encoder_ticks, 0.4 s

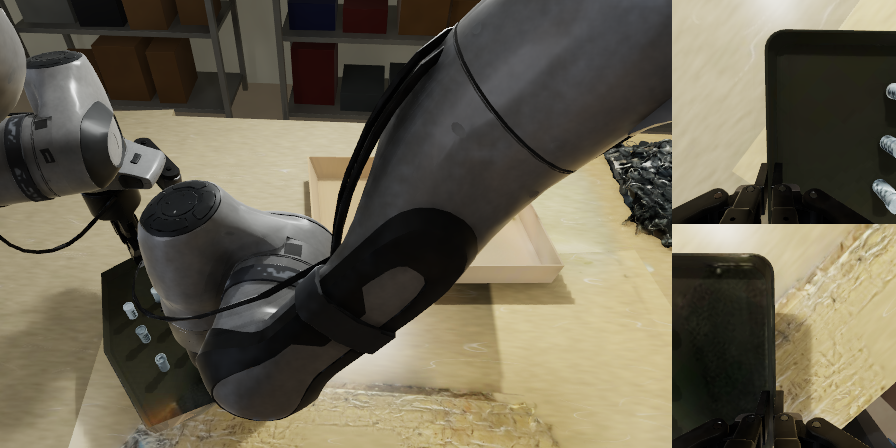R joints 11 28 42 -125 -34 145 130, 329 155 73, 3 2 -100, -80 -60 -3, 7. L joints -10 24 13 -121 -10 144 63, 574 334 77, -1 -2 -100, -80 -60 2, 7. Camera 14 34 706, 70 -4 -72, -6 -100 0
2175,2372,2526,622,1662,3694,3527,7,1936,2321,2200,668,1930,3682,2770,7

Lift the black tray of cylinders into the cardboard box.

2150,2358,2543,645,1685,3679,3488,0,1910,2298,2209,660,1953,3618,2727,0
